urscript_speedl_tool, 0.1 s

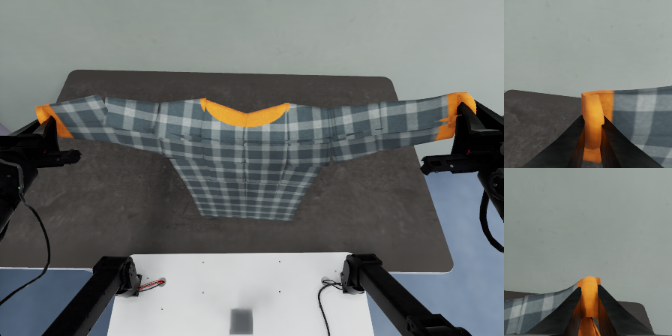R 283 272 238, -5 7 100, 100 -5 5, 12. L -316 349 271, 1 19 98, 99 -11 1, 11. Camera 832, 1 87 49, 100 -1 0

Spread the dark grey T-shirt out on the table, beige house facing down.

speedl(in_tool([-0.015, -0.001, -0.033, 0.01, 0.02, 0.08]), a=5) # right
rq_move(255) # right
speedl(in_tool([0.003, 0.008, -0.047, -0.06, 0.07, 0.17]), a=5) # left
rq_move(255) # left
